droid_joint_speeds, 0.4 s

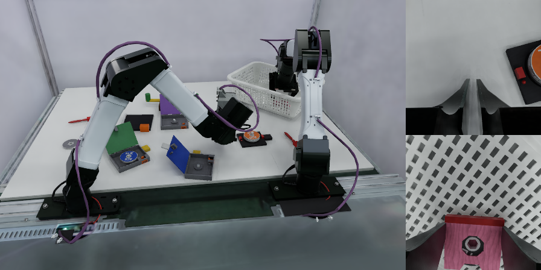R joints -10 133 109 -40 0 0, 514 -405 23, 41 -8 -91, -18 -98 0, 62. L joints -74 121 69 13 -57 -35, 255 -113 44, 91 -17 -37, -19 -98 0, 12. Camera -575 52 607, 82 -9 -56, -11 -99 0

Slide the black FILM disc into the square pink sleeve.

[-0.01, 0.00, 0.00, 0.00, 0.00, -0.01, 0.76, 0.00, 0.00, 0.00, 0.00, 0.00, -0.01, 0.87]
